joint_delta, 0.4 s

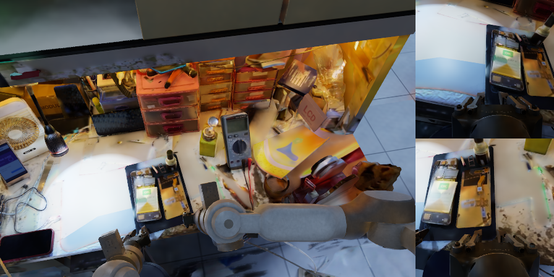R joints -27 79 -46 89 105 -11 73, 470 103 14, 45 16 -88, -5 -98 -20, 29. L joints 65 -31 6 -107 -85 22 -31, 480 259 13, 62 -17 -77, -3 -98 19, 28. Camera 141 164 923, 53 -19 -83, -34 -94 0

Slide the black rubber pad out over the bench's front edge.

R498505494507502506506499 L499513522481487482494499
